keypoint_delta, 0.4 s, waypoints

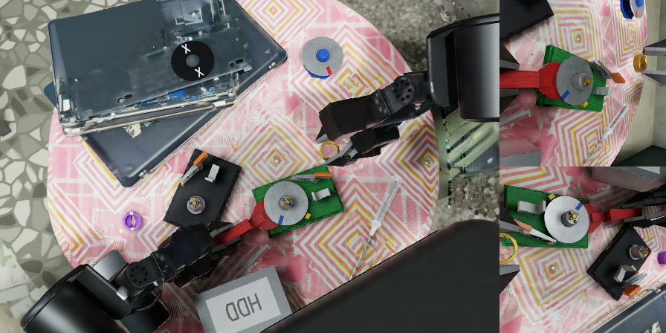R 136 801 205, -46 87 -18, -37 0 93, 33. L -39 859 63, 66 65 38, 50 0 -86, 20. Camera 910, 0 98 21, 100 0 0

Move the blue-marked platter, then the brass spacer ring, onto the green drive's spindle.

R442503452516501492508501463 L487500492495501510507501490
